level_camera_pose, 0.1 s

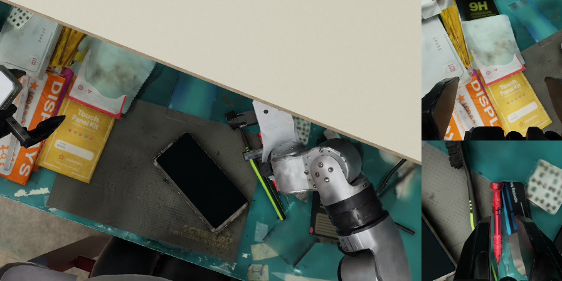R 95 848 116, -7 96 27, 97 0 25, 21. L -238 748 176, 55 67 49, 67 -1 -74, 80. Camera 891, 0 99 15, 100 0 0
R524712279493596527597500525021 L441687294555567549567499426080

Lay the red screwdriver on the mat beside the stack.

R523714279493596527597500526021 L441687294555567549567499426081
